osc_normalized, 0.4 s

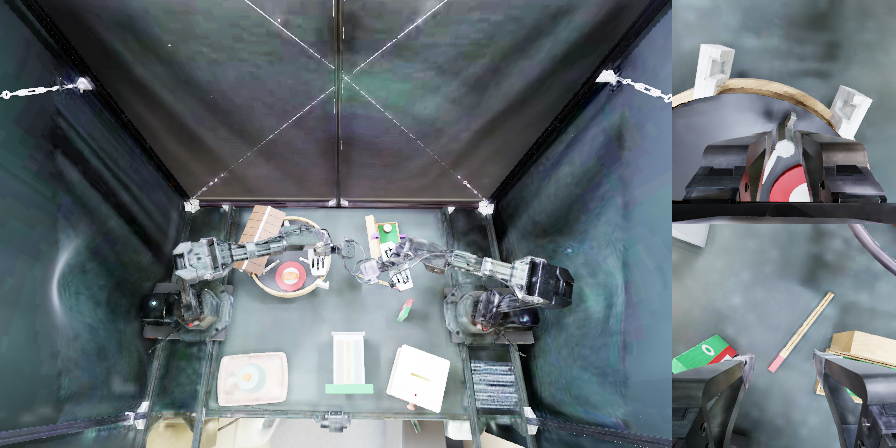R 87 -153 183, -7 19 -98, 94 34 0, 45. L 149 68 122, -1 0 -100, -100 -4 1, 18. Camera -221 -1 1245, 42 1 -91, 1 -100 0

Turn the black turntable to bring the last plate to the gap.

[0.000, 0.000, 0.000, 0.000, 0.000, 0.000, -0.44, 0.294, -0.002, -0.003, -0.007, -0.001, 0.461, 0.46]
